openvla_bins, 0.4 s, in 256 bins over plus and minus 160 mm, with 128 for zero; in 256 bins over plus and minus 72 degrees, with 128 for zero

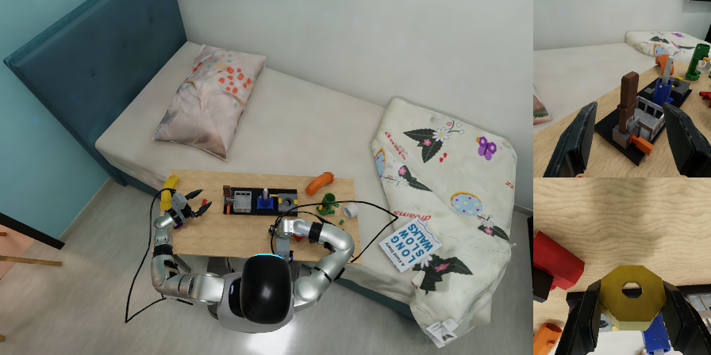R 44 211 1106, -12 27 96, -99 -4 -11, 48. L -228 74 1055, 77 -55 32, 63 69 -36, 59. Camera 1226, 2 -48 -87

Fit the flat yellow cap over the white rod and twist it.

118 75 100 105 111 192 14 128 128 128 128 128 128 192
